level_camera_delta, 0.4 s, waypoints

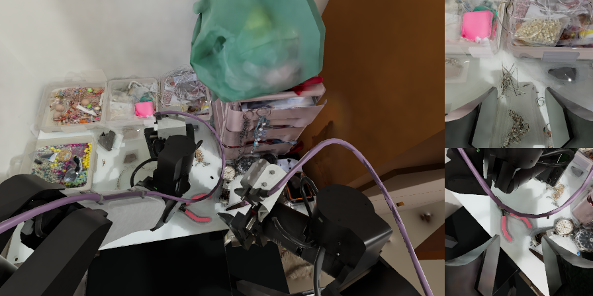R 49 412 105, -76 37 53, 57 0 82, 52. L -97 527 312, -20 28 94, 98 3 20, 58. Camera 564, 7 88 47, 100 -8 0

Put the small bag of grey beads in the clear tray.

R500500500500500500501 L540487512506516498501
